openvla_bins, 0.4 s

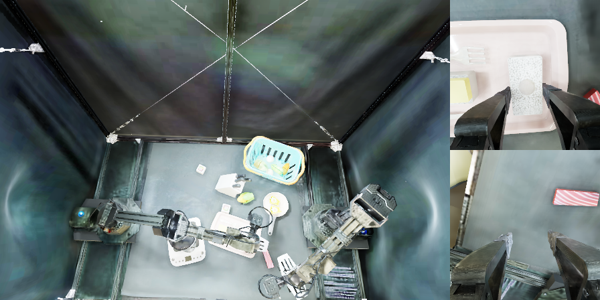R 239 501 1042, -9 48 87, -38 -83 42, 41. L 101 400 1177, 6 21 98, 95 28 -12, 36. Camera 1258, 3 -43 -90

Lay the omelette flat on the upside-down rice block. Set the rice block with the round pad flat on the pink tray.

128 128 128 128 128 128 166 128 128 129 128 128 128 101
